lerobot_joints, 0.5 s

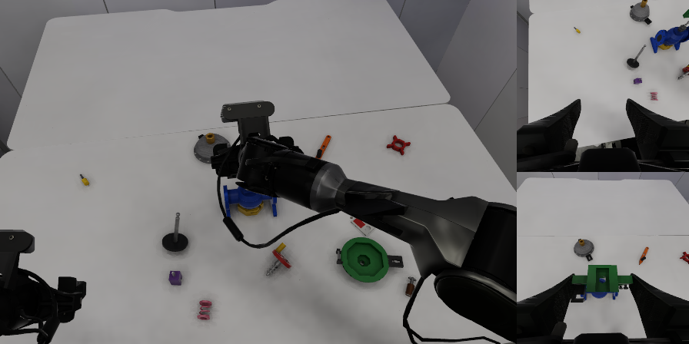R joints 47 122 -100 -43 49 67, 443 10 177, 71 1 -71, 2 -100 1, 84. L joints 11 53 -33 -13 45 26, 221 318 173, 49 -6 -87, -11 -99 0, 72. Camera 14 44 688, 60 -6 -80, -10 -99 0
{"right_j1.pos": 46.6, "right_j2.pos": 121.7, "right_j3.pos": -100.4, "right_j4.pos": -43.2, "right_j5.pos": 49.3, "right_j6.pos": 67.0, "right_grip.pos": 84, "left_j1.pos": 10.7, "left_j2.pos": 52.6, "left_j3.pos": -33.0, "left_j4.pos": -13.5, "left_j5.pos": 45.1, "left_j6.pos": 25.6, "left_grip.pos": 72}

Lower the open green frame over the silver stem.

{"right_j1.pos": 47.2, "right_j2.pos": 121.9, "right_j3.pos": -99.9, "right_j4.pos": -42.9, "right_j5.pos": 48.6, "right_j6.pos": 67.2, "right_grip.pos": 43, "left_j1.pos": 10.7, "left_j2.pos": 52.6, "left_j3.pos": -33.0, "left_j4.pos": -13.5, "left_j5.pos": 45.1, "left_j6.pos": 25.6, "left_grip.pos": 73}
